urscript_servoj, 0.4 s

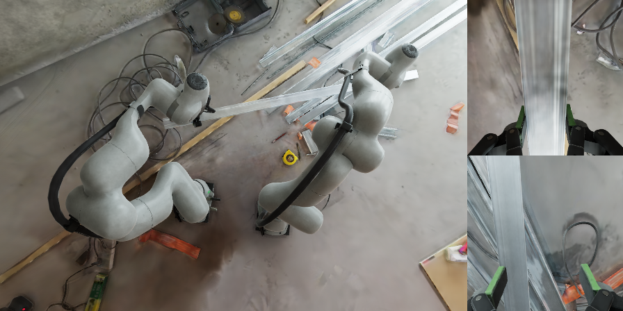R joints -22 36 -7 -86 5 121 37, 623 -540 160, -1 1 -100, -91 -41 0, 91. L joints -46 -42 43 -154 38 108 -143, 333 246 237, -8 18 -98, 90 44 0, 50. Camera 21 14 1303, 16 2 -99, 15 -99 0
servoj([-0.3872, 0.6251, -0.1297, -1.5038, 0.0933, 2.1152, 0.6463]) # right
rq_move(0) # right
servoj([-0.8003, -0.7284, 0.7434, -2.6947, 0.6667, 1.8918, -2.4974]) # left
rq_move(115) # left

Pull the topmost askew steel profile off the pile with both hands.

servoj([-0.3830, 0.7124, -0.1172, -1.3934, 0.1232, 2.0628, 0.6945]) # right
servoj([-0.6155, -0.9185, 0.7237, -2.7475, 0.7693, 1.7452, -2.3155]) # left
rq_move(173) # left
